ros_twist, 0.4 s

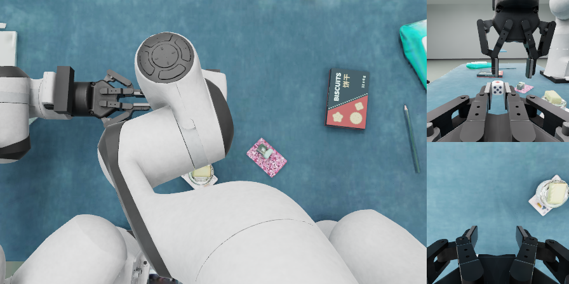R 308 86 132, 3 3 -100, -100 3 -3, 55. L 341 162 118, -3 -100 0, -100 3 0, 16. Camera 129 32 868, 16 -2 -99, -2 -100 2

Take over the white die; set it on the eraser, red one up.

right_twist: {linear: {x: 0.039, y: 0.063, z: 0.004}, angular: {x: 0.00, y: 0.00, z: 0.00}}
right_gripper: {position: 0.055}
left_twist: {linear: {x: 0.000, y: 0.000, z: 0.000}, angular: {x: 0.00, y: 0.00, z: 0.00}}
left_gripper: {position: 0.000}
